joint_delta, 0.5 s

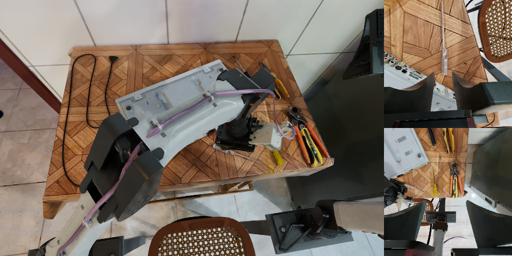R joints -11 84 111 -87 -5 -9, 274 -353 313, 50 -1 -87, -1 -100 1, 87. L joints -57 137 124 -67 17 58, 249 -111 59, -15 -30 -94, -90 44 1, 37. Camera 46 58 589, 44 -12 -89, -13 -99 7

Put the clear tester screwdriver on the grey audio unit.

L496520430579499505500
